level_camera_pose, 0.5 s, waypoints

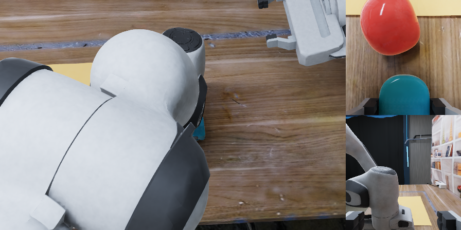R 169 620 549, -98 19 -7, -7 2 100, 77. L 10 873 473, -2 100 -4, -7 4 100, 52. Camera 906, 0 87 50, 100 0 0
R542655387402519493493502600077 L502718368498600496493504600052

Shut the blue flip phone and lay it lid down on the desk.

R542655387402519493493501600078 L501718368497600497492503600045
